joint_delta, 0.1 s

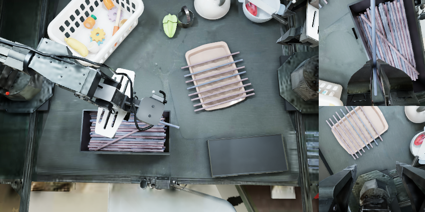R joints -20 -44 29 2 84 -3, 54 -279 278, 10 34 -94, 96 -27 0, 62. L joints -20 2 3 0 73 -4, -132 88 201, -6 -20 -98, -96 29 0, 3. Camera -250 -8 838, 21 3 -98, 1 -100 -3

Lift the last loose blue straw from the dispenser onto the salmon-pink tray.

L561544470495497517497
